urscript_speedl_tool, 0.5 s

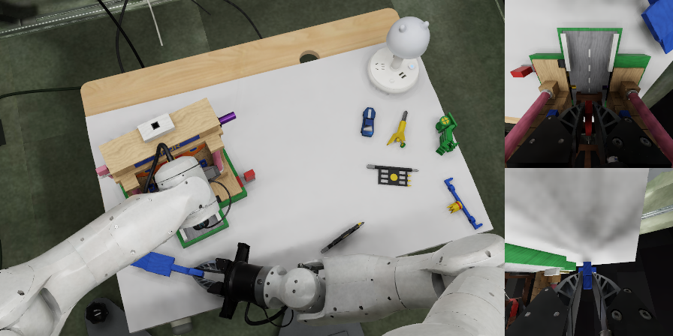R -110 1155 166, -83 50 22, -25 0 -97, 12. L -145 1100 341, -17 93 33, -90 0 -44, 10. Camera 1230, 0 95 32, 100 0 0

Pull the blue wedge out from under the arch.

speedl(in_tool([0.020, 0.000, 0.012, 0.00, 0.00, 0.00]), a=5) # right
rq_move(255) # right
speedl(in_tool([0.000, 0.000, 0.000, 0.00, 0.00, 0.00]), a=5) # left
rq_move(255) # left
